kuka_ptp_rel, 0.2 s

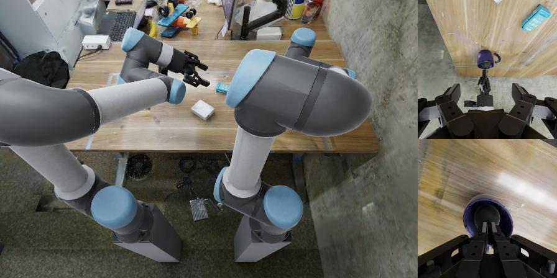R joints -207 -82 116 -123 -90 131, 494 -344 124, 0 0 -100, -39 92 0, 5. L joints -206 -85 120 -160 -133 -136, 470 -20 272, 7 -80 -60, 100 9 -1, 76. Camera -198 -48 918, 52 2 -86, 0 -100 -2

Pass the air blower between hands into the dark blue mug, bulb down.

R: PTP_REL {A1 -0.01, A2 0.01, A3 -0.04, A4 0.07, A5 0.00, A6 -0.01}
R: GRIP(4.5)
L: GRIP(76.2)
